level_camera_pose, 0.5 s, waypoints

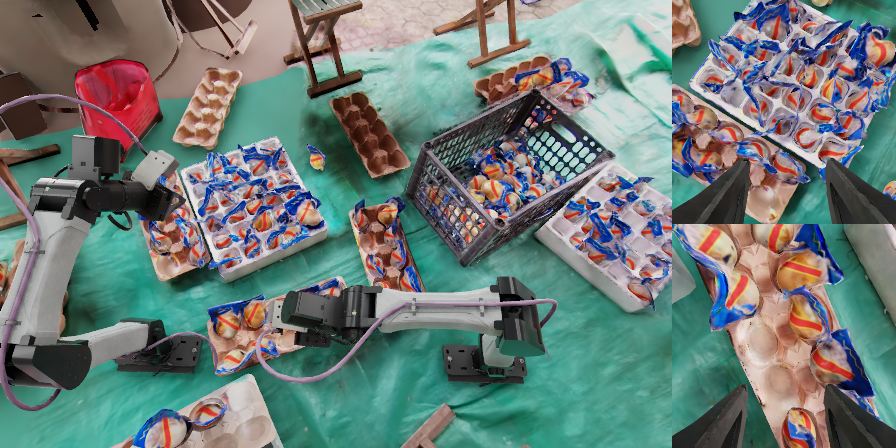R -59 807 184, -45 88 16, 6 -15 99, 47. L -344 674 425, 31 80 51, 85 0 -52, 46. Camera 966, 2 88 47, 100 -2 0
R485702296455588516506485599047 L414669356531580551585500448046

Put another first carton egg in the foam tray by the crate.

R465707285447585504485487598047 L414669356531580551585500448047
